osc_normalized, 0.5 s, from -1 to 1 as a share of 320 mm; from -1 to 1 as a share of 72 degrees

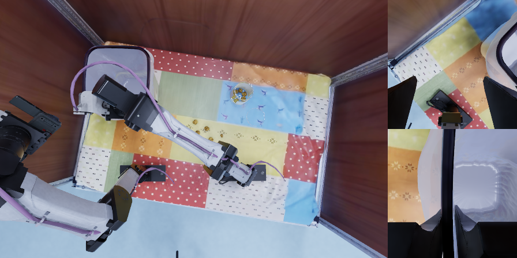R 264 245 235, 10 67 -73, 99 -3 11, 12. L 183 403 386, 48 45 -76, 69 -73 0, 87. Camera 151 -5 869, 6 0 -100, -1 -100 0

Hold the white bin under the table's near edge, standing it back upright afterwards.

[-0.027, -0.064, 0.139, 0.019, 0.002, 0.001, 1.00, 0.000, 0.000, 0.000, 0.000, 0.000, 0.000, -1.00]
